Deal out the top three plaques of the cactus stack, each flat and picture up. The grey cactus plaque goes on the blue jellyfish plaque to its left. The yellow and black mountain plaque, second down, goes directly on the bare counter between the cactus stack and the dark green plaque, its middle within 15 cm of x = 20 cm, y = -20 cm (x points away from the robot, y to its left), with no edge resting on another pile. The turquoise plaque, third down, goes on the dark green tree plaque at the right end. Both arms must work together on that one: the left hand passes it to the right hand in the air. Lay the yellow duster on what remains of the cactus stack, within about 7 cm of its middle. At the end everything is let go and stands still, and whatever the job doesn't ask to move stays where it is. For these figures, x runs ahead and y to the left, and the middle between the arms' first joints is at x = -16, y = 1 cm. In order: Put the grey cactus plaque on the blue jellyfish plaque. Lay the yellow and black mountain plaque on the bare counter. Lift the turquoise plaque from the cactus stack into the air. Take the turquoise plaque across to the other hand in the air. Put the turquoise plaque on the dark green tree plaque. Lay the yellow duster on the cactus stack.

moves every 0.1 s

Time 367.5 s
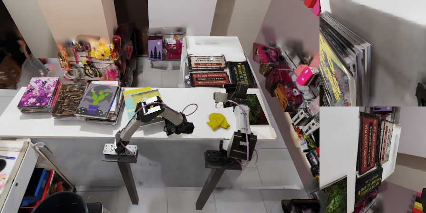C550 R598731473485551585491414550090 L508785457461556573523583449090

L504487513514513504500
L504487510510508501500
L504486507507504499500
L503487505505503498500
L501488503504502498500
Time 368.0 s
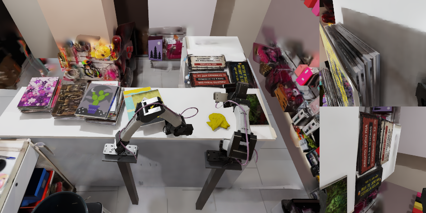C550 R598731473485551585491414550090 L509784459466549580516587454090

L500489503503502498500
L500490502
L500494501
L499498501
hold
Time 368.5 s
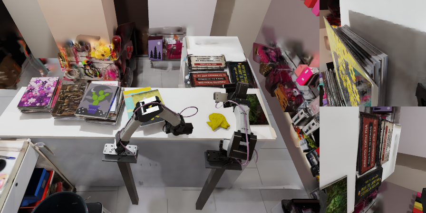C550 R598731473485551585491414550090 L509781460468548582517588456090

hold
hold
hold
hold
L500499500503499501460
L500498500507499503460
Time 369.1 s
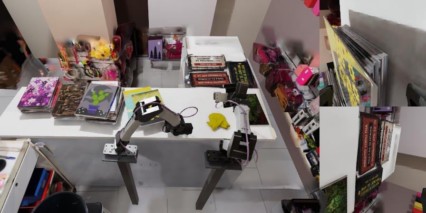C550 R598731473485551585491414550090 L509781460468547582517588456071

L500498500509499504460
L501499500511500505460
L499503500509500506460
L498503500507499505479
L499503500503499502490
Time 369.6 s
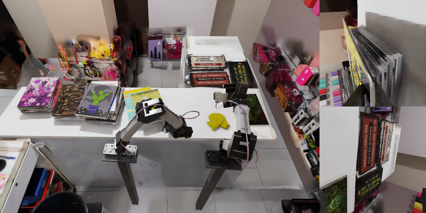C550 R598731473485551585491414550090 L509778460467534588511594468009

L500505499500498500491
L500497498500499500492
L500486497501501500492
L503471497503505501493
L507457498504508501493
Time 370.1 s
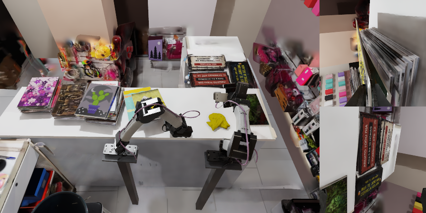C550 R598731473485551585491414550090 L509770461470527592508596475006

L511457498505512502494
L514464498505513502500
L517477499504514502500
L519480502506514504500
L521482504507514504500
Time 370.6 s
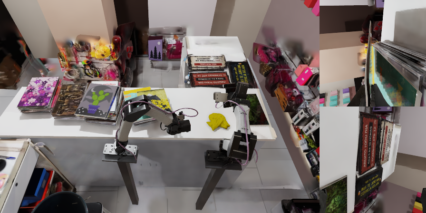C550 R598731473485551585491414550090 L512760460486525596504597475003

L524482505508514502497
L527484505507515501497
L530485505507516499497
L536486506505520497497
L541488506503525495497
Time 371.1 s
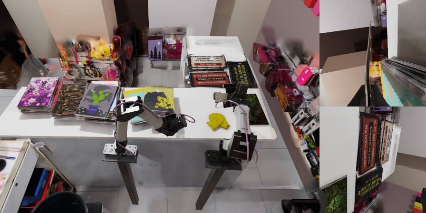C550 R598731473485551585491414550090 L517760461502521598492597479003

L550489506502533493497
L556489508502538491497
L565496508502544490497
L571506505502549490497
L571520501502548492497
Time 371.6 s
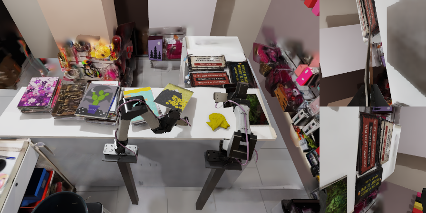C550 R598731473485551585491414550090 L532767466544526586483596480003

L568525497503546491497
L560519493504538489497
L554508493504530486497
L542505489504524489497
L530505489503517492497
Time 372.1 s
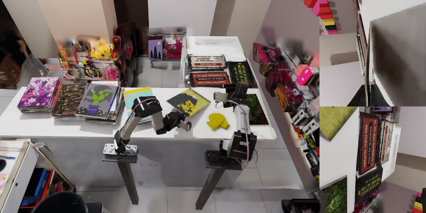C550 R598731473485551585491414550090 L546779467568525569481597484003

L520501491503513493497
L515499493502509495497
L513497494502508495497
L512497495502507496497
L512497496502507496497
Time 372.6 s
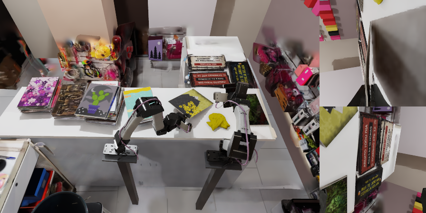C550 R598731473485551585491414550090 L548780466572523566482597486003

L512497496501507496497
L510496496501506496497
L507495497501504496497
L504495499501502497497
L502494501501500497497
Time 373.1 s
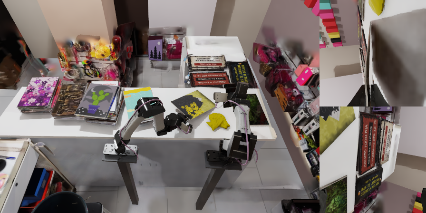C550 R598731473485551585491414550090 L551781464576522561483598487003

L501493502
L500494503
L500494503
L500494503
L500494503
L500496502
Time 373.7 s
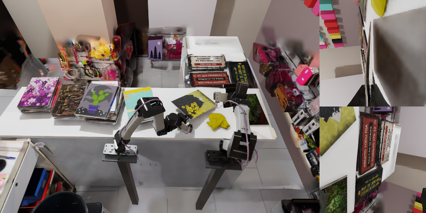C550 R598731473485551585491414550090 L551780464577521561484598488003

L500497502
L499498502
L499499501
hold
hold
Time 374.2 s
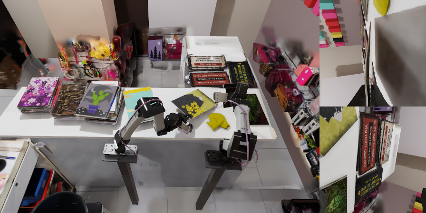C550 R598731473485551585491414550090 L551779464576519562485598488003

hold
hold
hold
hold
L500501500498501503540
L500502500495501506540
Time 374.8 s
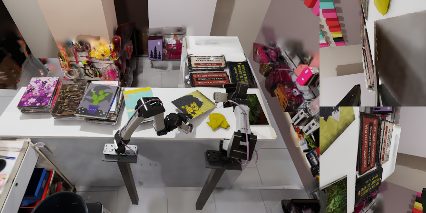C550 R598731473485551585491414550090 L551779465576520562484598488029

L500505500491501511540
L500507500487501516540
L500511499483501520540
L497519497479501524521
L493528494477501528505
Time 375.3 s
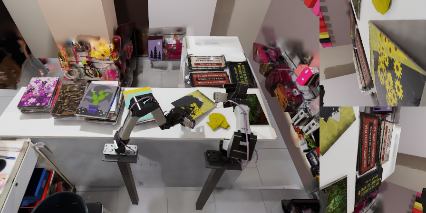C550 R598731473485551585491414550090 L554775467572535560473594478089

L489534492475501530500
L484534488476501529500
L479531484477501527500
L472518479480500523500
L468503477483499518500
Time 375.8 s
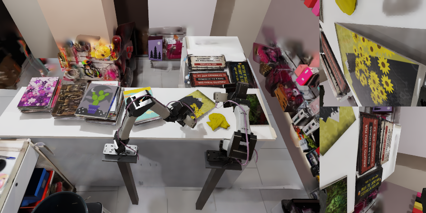C550 R598731473485551585491414550090 L552780466560562551451578461089

L464487480487491511500
L462478484489485505500
L458484492489472501500
L452494498489462499500
L447507502488454498500
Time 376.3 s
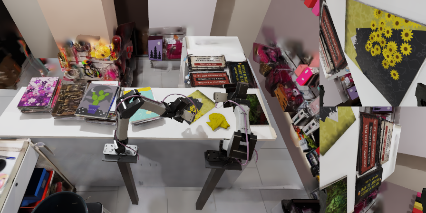C550 R598731473485551585491414550090 L543767466549563560470577444089

L443511507488448497500
L442507510489444496500
L443500512491443494500
L444500511492442494500
L439508509491442496500
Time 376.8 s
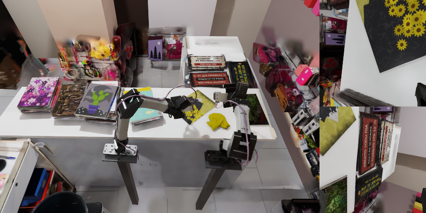C550 R598731473485551585491414550090 L531762473517564575525571434089

L435514507490442498500
L430514507490441499500
L426515507490440499500
L425516505490441500500
L425521501490445501500
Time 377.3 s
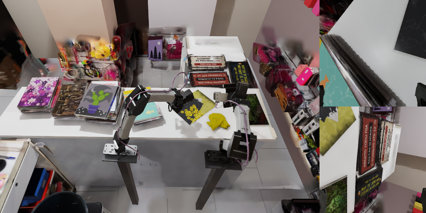C550 R598731473485551585491414550090 L517764482478572566575555464089

L428524497489449502500
L438524491489458503500
L449521488489467504500
L463514483490479506500
L473508480490488507500
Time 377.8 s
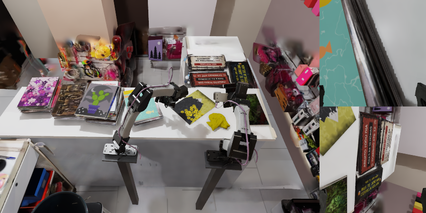C550 R598731473485551585491414550090 L503770487460578549589546498089

L478505479491494509500
L479504481491497510500
L479504481491498511500
L479504482490498511500
L480504483491499511500
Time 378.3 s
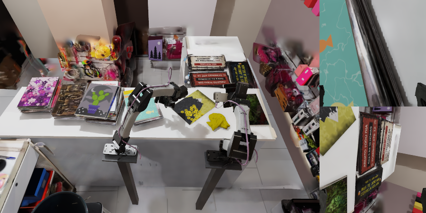C550 R598731473485551585491414550090 L502771485458579546589546501089

L483503485492499510500
L486501488493500508500
L489500490495500506500
L492499493497500505500
L495499496498500503500
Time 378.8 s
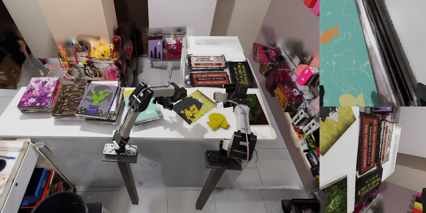C550 R598731473485551584491414550090 L498771482453578541585552499089

L497499498
hold
hold
hold
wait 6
L500513502
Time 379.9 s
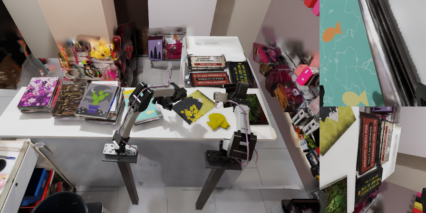C550 R598731473485551584491414550090 L497771481452578540584553498089

L498526502
L499542501
L498553500
L503546501
L506534501
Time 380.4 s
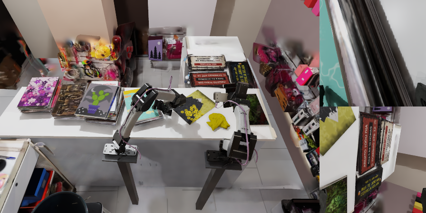C550 R598731473485551584491414550090 L497785481450577539583556498089

L513519497502501498500
L518517491501500496500
L527517483501500496500
L538515474500499494500
L544515466498499493500
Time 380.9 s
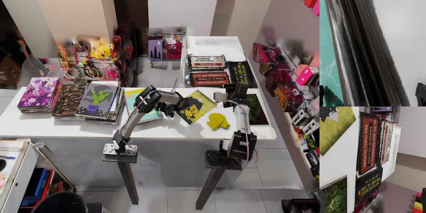C550 R598731473485551584491414550090 L501786480448573544581559498089

L543515461497498493500
L532510464495498496500
L523504467495499498500
L509496472494506504500
L499489475494514509500
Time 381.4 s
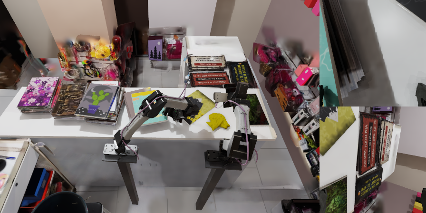C550 R598731473485551584491414550090 L515786470452574547583556495090

L489488477494524516500
L482487478495531520500
L484484481496535520500
L489483486498538518500
L492484489499539517500
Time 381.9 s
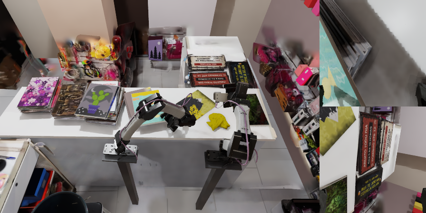C550 R598731473485551584491414550090 L508785458454568558556572460090

L492486490500540518500
L496487496506537517500
L499489502511534516500
L502490509515527512500
L504489513517521508500
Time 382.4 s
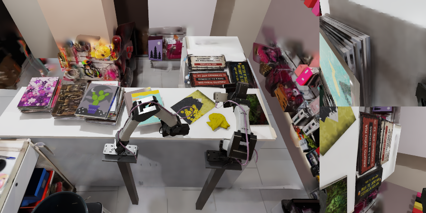C550 R598731473485551585491414550090 L503785455467556576518583447090

L507487512514513503500
L508486509510508499500
L507487505506505498500
L503489503505503498500
L500489502504502499500
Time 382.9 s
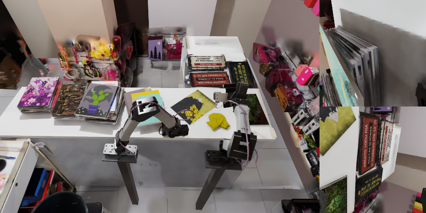C550 R598731473485551584491414550090 L505785458473550582513587452090

L499489501504502499500
L500491501503502499500
L500494501
L500498501
hold
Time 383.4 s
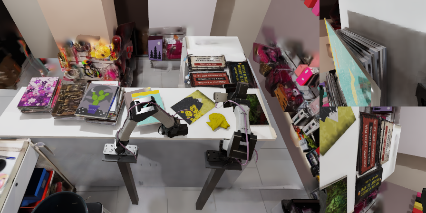C550 R598731473485551584491414550090 L505782458475547585513588455090

hold
hold
L499500500503499501460
L500499500506499502460
L499499500509499503460
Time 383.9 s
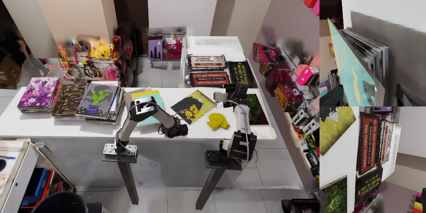C550 R598731473485551584491414550090 L505781458475545586513589456051

L500501500510499504460
L500502501508499504460
L500501501506499503479
L500501500503499500490
L500505499499499499491
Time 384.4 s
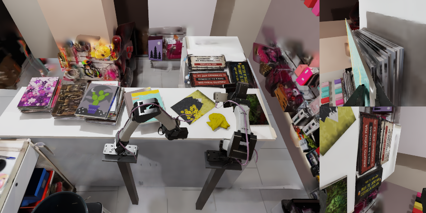C550 R598731473485551584491414550090 L505778459475532591507595469008

L500497498499500499492
L500488498499501500493
L500475499501504500493
L500465499503507501493
L501467501503508501494
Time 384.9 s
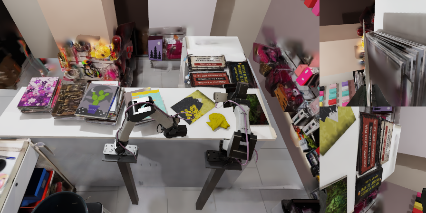C550 R598731473485551584491414550090 L504767460479525595505597476004

L504475503502509501500
L507485506501509501500
L508487509502509501500
L510485510504509501500
L511482512505509500497
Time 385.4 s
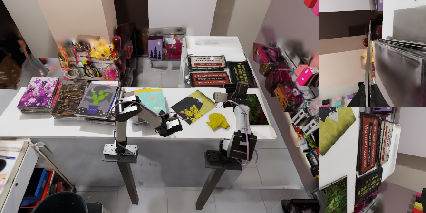C550 R598731473485551584491414550090 L503762461491523597500597477003

L511479514506509499497
L512477515506510498497
L514475516506514496497
L515473516506517494497
L517472518506524492497
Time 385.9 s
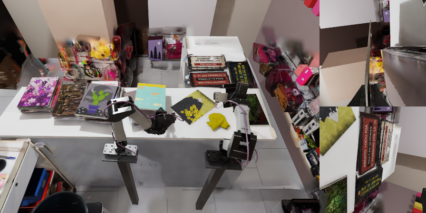C550 R598731473485551584491414550090 L502760465503519598492598481003

L519470519506529491497
R492503501503499501500 L521469519507534490497
R484506502507497502500 L525467517507538489497
R472512503512496503500 L528466514508541488497
R465514504516496505500 L529464511508542488497
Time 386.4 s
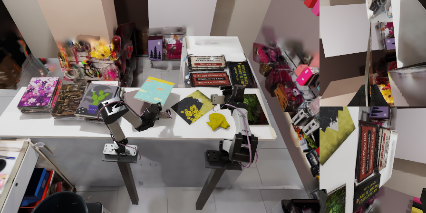C550 R591736473478547586490412546090 L501757474533520592490598483003

R462511508520497505500 L530464507509543488497
R463506511523499506500 L530463504509544488497
R466500514525500507500 L529462502510545488497
R469495514526501508500 L528460500511545488497
R474491514526502508500 L529457502512546488497
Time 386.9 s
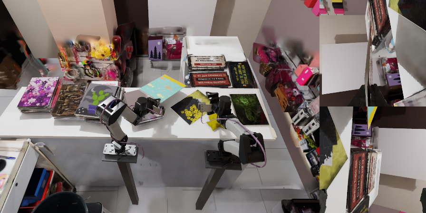C550 R573747474466529589491404528090 L501756481565520573490598482003

R476489513525502508500 L530455503514548487497
R481485511524503508500 L527455505514550487497
R484479509524503508500 L523458505514551488497
R490475507522504508500 L519463503514551489497
R494475505519504507500 L516468500514550490497
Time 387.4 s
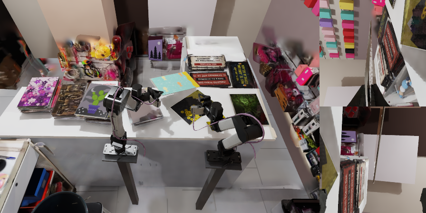C550 R563752476462515591494401514090 L506751490591511541495599486003

R500476503515504506500 L511476495512544492497
R503480501511504505500 L507481491511538494497
R505485499507504504500 L503484487510527495497
R505493498504503503500 L501487487509519496497
R504497498502503502500 L500490489507513497497
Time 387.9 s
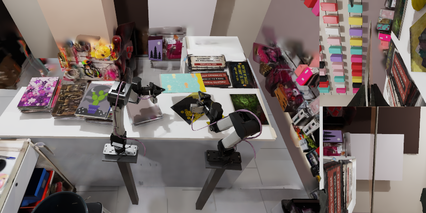C550 R562747478462503593498400502090 L509747492600503508498600492003

R504498498501503502500 L499491494507509498497
R503499499 L499492497507507498497
R503499500 L499492498507506498497
R502499500 L499493498506505498497
L499496498504504499497
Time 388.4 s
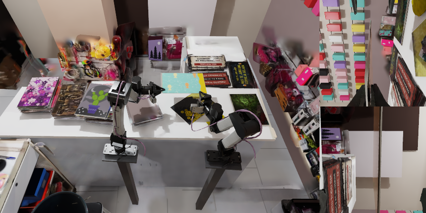C550 R563746477465502594499400501090 L509745491600501502499600495003

L499497498503502499497
hold
hold
L500502501
L500503502
